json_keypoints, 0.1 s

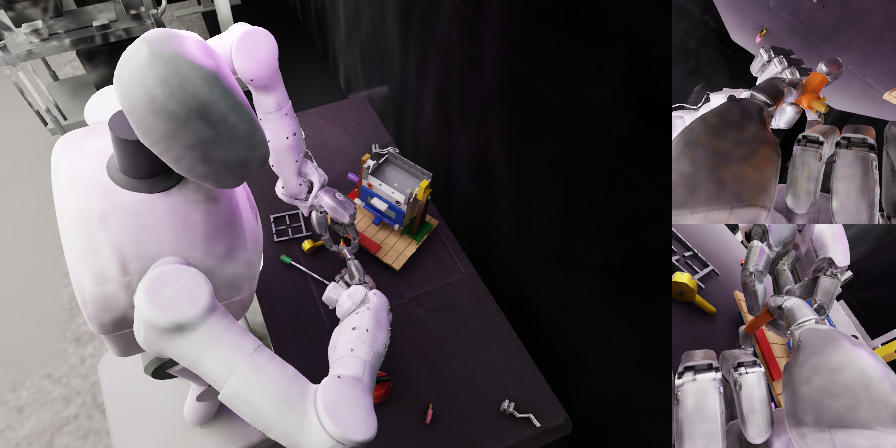R 353 -45 107, -11 99 4, -9 -5 99, 31, tips -51 -74 196, -49 -115 197, -27 -77 96, -7 -80 91, 11 -88 81. L 355 -46 114, -17 -66 -73, 95 -31 6, 8, tips -43 87 188, -44 102 189, -27 77 97, -6 80 92, 12 87 83. Camera 120 -559 1063, 22 52 -83, 92 -40 -1
{"right": {"points": [365.4, -164.0, 102.1, 355.0, -43.5, 82.0, 350.5, -46.1, 132.3], "thumb": [-51.2, -74.3, 196.1], "index": [-48.7, -115.1, 196.8], "middle": [-27.1, -77.3, 96.4], "ring": [-6.6, -79.8, 91.0], "little": [11.0, -87.9, 81.0]}, "left": {"points": [375.3, 33.2, 201.4, 367.7, -50.4, 114.6, 341.5, -41.7, 112.9], "thumb": [-43.4, 86.5, 188.4], "index": [-43.6, 101.7, 188.9], "middle": [-27.2, 77.1, 97.2], "ring": [-6.5, 80.5, 92.4], "little": [12.0, 87.3, 83.3]}}

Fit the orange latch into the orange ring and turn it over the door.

{"right": {"points": [365.4, -164.0, 102.1, 354.5, -43.8, 87.9, 351.0, -45.8, 126.4], "middle": [-27.0, -77.2, 96.6], "ring": [-6.6, -79.9, 90.9], "little": [11.0, -88.0, 80.9]}, "left": {"points": [375.4, 33.5, 201.4, 375.5, -52.8, 115.2, 333.8, -39.0, 112.5], "thumb": [-43.4, 86.4, 188.5], "little": [12.0, 87.4, 83.1]}}
